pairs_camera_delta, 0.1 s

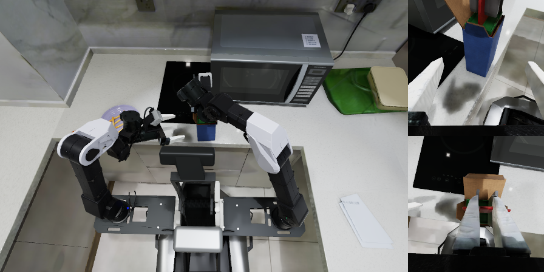R 6 -129 803, -2 -33 94, 100 -4 0, 20. L -113 -34 860, 88 -20 42, 40 79 -46, 101. Camera 888, -2 -49 -87

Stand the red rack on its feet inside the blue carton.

R: position x=+0 y=+4 z=+5 rotation rx=-0.1 ry=+0.1 rz=-0.1 grip=-11 | L: position x=+0 y=+0 z=+0 grip=+1
